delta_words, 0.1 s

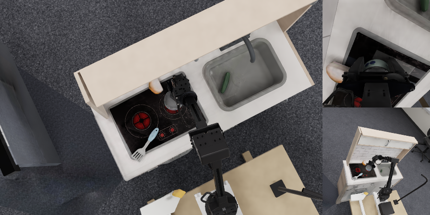R 76 1416 219, 0 100 -1, 79 0 -61, 55. Camera 1498, 1 99 12, 100 -1 0

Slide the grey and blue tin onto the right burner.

R left 4 near 7 tipaway 1 open 1
